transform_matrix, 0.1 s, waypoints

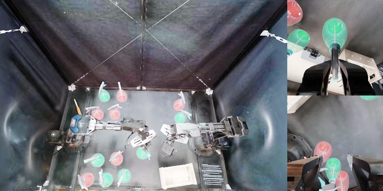R -19 -190 281, 6 -6 -100, 46 89 -3, 41. L -87 -32 214, -35 -12 -93, 50 -86 -8, 10. Camera -229 8 1245, 44 -2 -90, 2 -100 3
right matrix: -0.884 0.463 0.061 -0.019 0.459 0.886 -0.062 -0.190 -0.083 -0.027 -0.996 0.281; gripper: 0.041
left matrix: 0.791 0.498 -0.354 -0.087 0.489 -0.864 -0.122 -0.032 -0.366 -0.077 -0.927 0.214; gripper: 0.010

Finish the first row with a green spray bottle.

right matrix: -0.932 -0.305 0.197 -0.068 -0.279 0.948 0.151 -0.129 -0.233 0.086 -0.969 0.288; gripper: 0.042
left matrix: 0.702 0.634 -0.324 -0.055 0.606 -0.771 -0.195 -0.045 -0.374 -0.059 -0.926 0.221; gripper: 0.000
